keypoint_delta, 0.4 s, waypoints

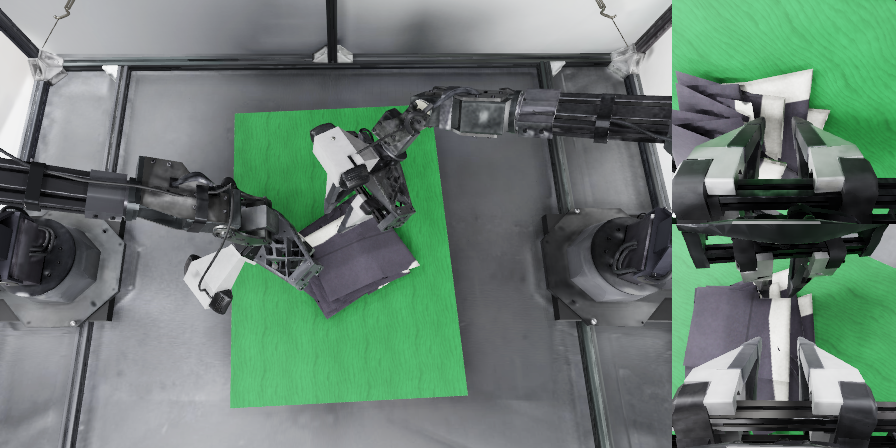R -1 636 203, -51 76 -40, -53 9 85, 31. L -61 692 156, 32 95 -3, -66 24 71, 23. Camera 799, 0 96 29, 100 0 0

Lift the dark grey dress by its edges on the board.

R498511502501500501501500500 L500500500515494483485506517
